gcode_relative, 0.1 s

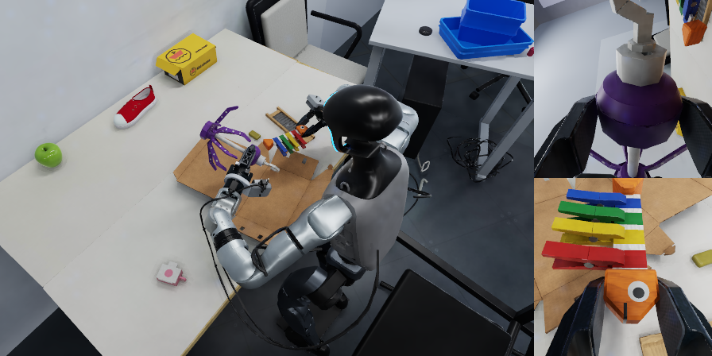R 276 -181 107, 33 81 -48, 92 -38 0, 34. L 286 54 201, 34 -94 -1, 24 10 -97, 57. Camera -145 516 958, 37 -46 -81, -78 -63 0

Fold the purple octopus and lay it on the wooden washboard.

T1 G91 G1 X-4.1 Y13.9 Z-2.1 A-0.1 B-0.2 C3.0 S19.6
T2 G91 G1 X1.2 Y3.4 Z-0.3 A0.8 B-2.7 C0.6 S39.6
